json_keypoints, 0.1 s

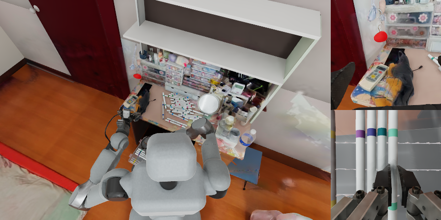R 382 144 -224, 17 29 -94, 86 -51 0, 11. L 545 220 212, 96 -12 -23, -12 -99 0, 100. Camera -182 31 1235, 56 -3 -83, -3 -100 2
{"right": {"points": [360.9, 108.8, -111.4, 368.0, 152.1, -224.1, 395.0, 136.2, -224.2]}, "left": {"points": [429.5, 234.4, 240.4, 538.0, 160.3, 212.4, 552.7, 279.8, 212.2]}}

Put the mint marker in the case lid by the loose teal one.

{"right": {"points": [361.3, 108.9, -113.0, 362.9, 155.5, -225.8, 401.1, 133.0, -225.9]}}
